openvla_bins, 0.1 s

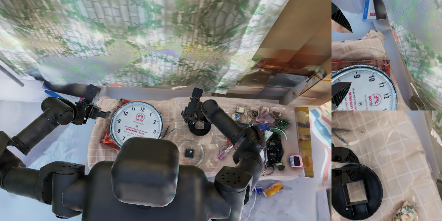R 129 59 1414, -1 32 95, 95 29 -8, 6. L -329 -5 1312, 16 -5 98, 91 39 -13, 94. Camera 1420, 1 -32 -95

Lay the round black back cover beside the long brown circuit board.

128 129 134 128 128 128 0 128 128 128 128 128 128 255
